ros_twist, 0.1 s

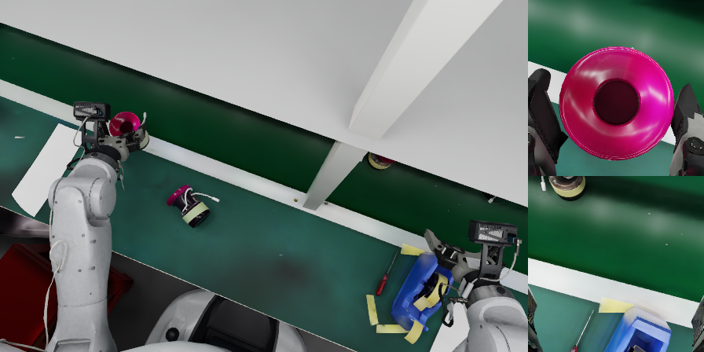R 459 -351 208, 79 21 -58, 26 -97 1, 121. L 443 443 143, 80 28 -54, 33 -94 0, 81. Camera 245 -1 919, 25 10 -96, 36 -93 0

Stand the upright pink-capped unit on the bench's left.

right_twist: {linear: {x: 0.000, y: 0.000, z: 0.000}, angular: {x: 0.00, y: 0.00, z: 0.00}}
right_gripper: {position: 0.121}
left_twist: {linear: {x: -0.061, y: 0.070, z: 0.006}, angular: {x: 0.01, y: -0.06, z: 0.11}}
left_gripper: {position: 0.041}
